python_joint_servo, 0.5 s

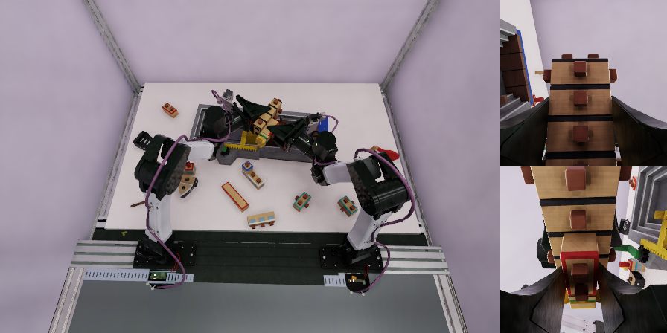R joints 21 103 39 69 -26 89, 378 -43 196, 67 74 8, 10 2 -99, 31. L joints -25 116 64 56 29 -87, 442 -25 204, 59 -81 5, -11 -2 99, 63. Camera -168 6 935, 48 2 -88, 2 -100 -2
right.servo_j([0.372, 1.793, 0.678, 1.204, -0.460, 1.548])
right.gripper.move(0.031)
left.servo_j([-0.440, 2.023, 1.123, 0.974, 0.510, -1.514])
left.gripper.move(0.063)

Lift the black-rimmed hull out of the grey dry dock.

right.servo_j([0.369, 1.790, 0.673, 1.208, -0.463, 1.549])
right.gripper.move(0.054)
left.servo_j([-0.443, 2.019, 1.120, 0.976, 0.496, -1.515])
left.gripper.move(0.022)
